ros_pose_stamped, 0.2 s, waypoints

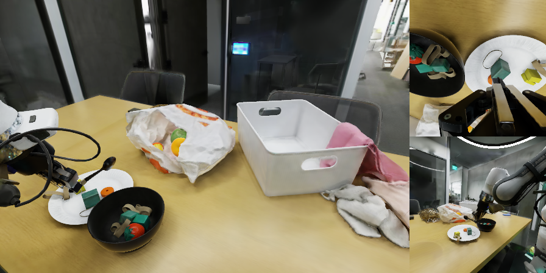R 386 123 105, 41 -5 -91, 5 100 -3, 5. Camera 114 -328 457, 82 33 -47, 36 -93 -2
pose: {position: {x: 0.3859, y: 0.1235, z: 0.1050}, orientation: {x: 0.020, y: 0.977, z: -0.021, w: 0.212}}
gripper: {position: 0.0053}

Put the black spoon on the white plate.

pose: {position: {x: 0.3949, y: 0.1937, z: 0.0786}, orientation: {x: 0.139, y: 0.968, z: -0.031, w: 0.206}}
gripper: {position: 0.0000}
